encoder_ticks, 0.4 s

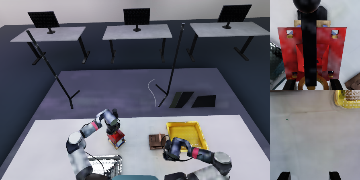R joints -50 -87 50 -134 -70 73 -24, 240 -267 180, 0 0 -100, 0 -100 0, 45. L joints -97 64 -70 -86 90 85 -4, 433 195 259, 1 -1 -100, 72 -69 1, 38. Camera -84 -27 1337, 69 3 -73, 1 -100 -3
1475,1053,2614,520,1254,2876,1773,45,941,2774,1252,1067,3071,3017,1999,38

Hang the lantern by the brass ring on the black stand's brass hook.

1475,1053,2614,520,1254,2876,1773,45,941,2774,1252,1065,3070,3016,1998,45
